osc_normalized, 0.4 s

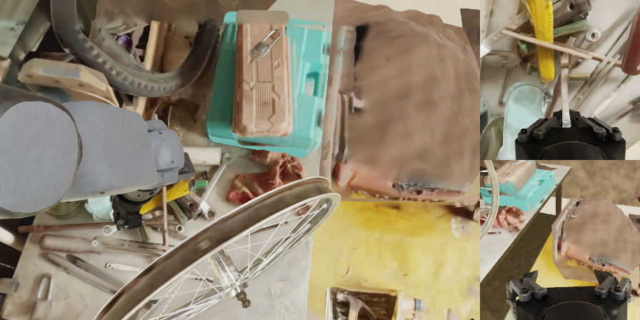R 297 -343 133, 77 19 -61, 26 -97 3, 90. L 419 259 52, -16 36 -92, -86 -50 -5, 12. Camera 211 -10 911, 40 5 -91, 12 -99 0

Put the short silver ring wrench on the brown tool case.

[0.000, 0.000, 0.000, 0.000, 0.000, 0.000, -1.00, 0.101, -0.111, 0.275, -0.049, -0.107, -0.081, 1.00]
